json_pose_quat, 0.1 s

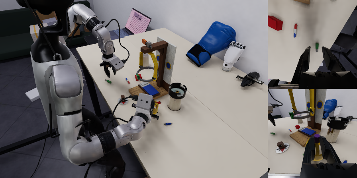R 291 -136 86, 77 64 -9, 64 -77 1, 15. L 230 143 68, 6 -1 -100, -96 -26 -6, 32. Camera -11 -546 585, 36 67 -65, 88 -48 -1
{"right": {"position": [0.291, -0.136, 0.086], "rotation": [0.227, -0.693, -0.252, -0.636], "gripper": 0.015}, "left": {"position": [0.230, 0.143, 0.068], "rotation": [0.014, -0.793, 0.608, -0.026], "gripper": 0.032}}

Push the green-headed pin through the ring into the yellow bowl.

{"right": {"gripper": 0.000}, "left": {"position": [0.222, 0.154, 0.058], "rotation": [0.012, -0.800, 0.599, -0.001], "gripper": 0.033}}
